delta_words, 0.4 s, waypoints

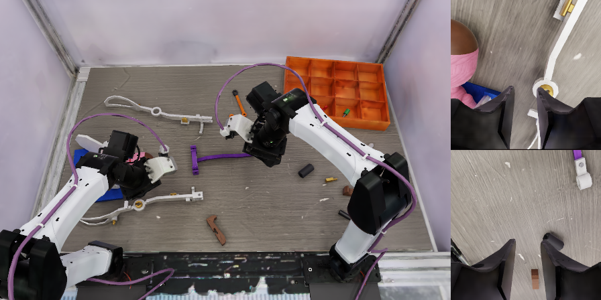R 105 808 430, -24 97 6, 24 0 97, 30. L -253 881 372, 28 93 24, 42 11 -90, 25. Camera 962, -1 87 49, 100 2 0

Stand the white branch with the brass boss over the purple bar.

R open 1 L right 8 near 20 tipnear 6 cw 5 tipright 1 close 1
